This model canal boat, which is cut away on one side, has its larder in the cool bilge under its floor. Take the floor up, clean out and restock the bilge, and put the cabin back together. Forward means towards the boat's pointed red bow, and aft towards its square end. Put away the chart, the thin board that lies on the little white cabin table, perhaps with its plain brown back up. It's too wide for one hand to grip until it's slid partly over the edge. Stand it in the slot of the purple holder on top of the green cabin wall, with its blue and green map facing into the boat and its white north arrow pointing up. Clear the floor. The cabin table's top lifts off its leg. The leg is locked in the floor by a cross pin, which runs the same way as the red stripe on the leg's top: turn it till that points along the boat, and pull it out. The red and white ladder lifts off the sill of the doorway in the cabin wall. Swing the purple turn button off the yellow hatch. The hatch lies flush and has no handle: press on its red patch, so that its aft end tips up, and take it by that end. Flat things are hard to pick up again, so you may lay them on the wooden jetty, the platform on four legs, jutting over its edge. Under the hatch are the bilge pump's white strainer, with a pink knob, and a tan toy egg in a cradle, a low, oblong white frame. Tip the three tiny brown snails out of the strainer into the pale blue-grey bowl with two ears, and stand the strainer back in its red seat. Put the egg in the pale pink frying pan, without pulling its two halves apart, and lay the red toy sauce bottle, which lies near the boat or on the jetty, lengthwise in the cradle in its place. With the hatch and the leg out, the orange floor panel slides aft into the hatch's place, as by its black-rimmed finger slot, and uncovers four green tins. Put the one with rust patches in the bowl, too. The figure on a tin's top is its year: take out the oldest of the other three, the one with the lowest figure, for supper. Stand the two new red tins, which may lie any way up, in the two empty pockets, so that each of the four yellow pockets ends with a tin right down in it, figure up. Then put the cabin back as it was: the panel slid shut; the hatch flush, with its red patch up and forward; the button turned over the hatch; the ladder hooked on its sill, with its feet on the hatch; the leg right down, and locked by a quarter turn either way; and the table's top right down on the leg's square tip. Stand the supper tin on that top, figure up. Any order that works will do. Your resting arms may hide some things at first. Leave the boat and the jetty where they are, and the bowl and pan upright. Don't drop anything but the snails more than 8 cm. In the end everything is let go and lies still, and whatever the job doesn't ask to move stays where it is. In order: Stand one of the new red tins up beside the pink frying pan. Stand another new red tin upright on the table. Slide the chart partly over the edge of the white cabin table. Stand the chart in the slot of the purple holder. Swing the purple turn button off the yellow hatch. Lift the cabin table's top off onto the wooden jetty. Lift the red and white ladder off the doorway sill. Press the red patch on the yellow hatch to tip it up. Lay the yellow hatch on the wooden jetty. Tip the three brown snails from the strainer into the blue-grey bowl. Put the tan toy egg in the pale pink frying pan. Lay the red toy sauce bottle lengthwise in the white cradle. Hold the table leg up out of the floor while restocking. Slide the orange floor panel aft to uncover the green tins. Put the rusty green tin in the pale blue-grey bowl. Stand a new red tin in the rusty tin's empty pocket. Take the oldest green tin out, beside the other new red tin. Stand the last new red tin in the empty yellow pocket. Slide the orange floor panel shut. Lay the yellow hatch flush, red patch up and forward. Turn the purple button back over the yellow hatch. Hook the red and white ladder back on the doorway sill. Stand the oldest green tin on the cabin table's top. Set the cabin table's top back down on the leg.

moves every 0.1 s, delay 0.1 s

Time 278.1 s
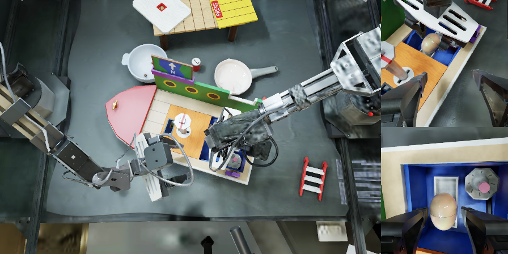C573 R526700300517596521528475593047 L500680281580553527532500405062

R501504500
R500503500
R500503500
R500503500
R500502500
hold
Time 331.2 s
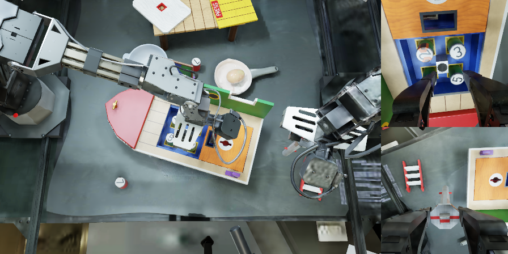C573 R563655288500600499595499468038 L499686301498600495472494404035

L485495508503500499500
L487496507
L488497506502500499500
L488497506
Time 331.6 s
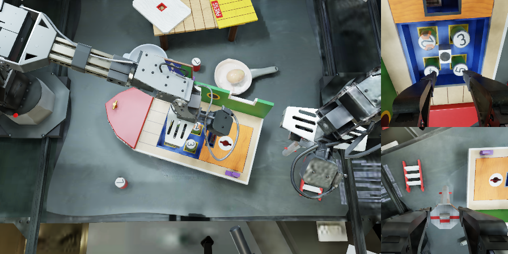C573 R563655288500600499595499468038 L495686303499600498472497404035

L488497506502500499500
L489497505
L491498504
L493498503
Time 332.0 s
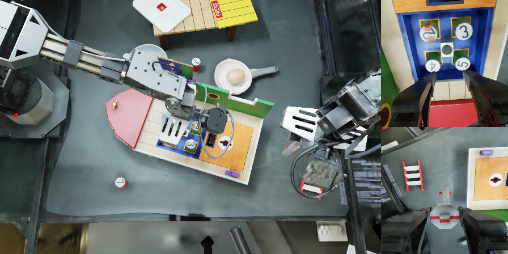C573 R563655288500600499595499468038 L492685305500600499472499404035

L495498502
L496498502
L496498501
L496498501
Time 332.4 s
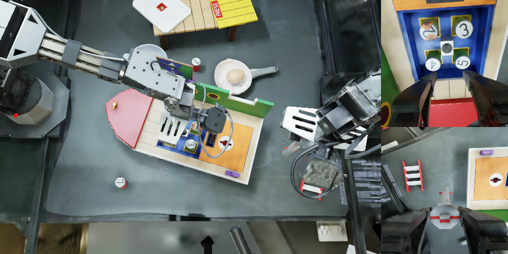C573 R563655288500600499595499468038 L492685305500600499472499404035

L497499501
L497500501
hold
hold
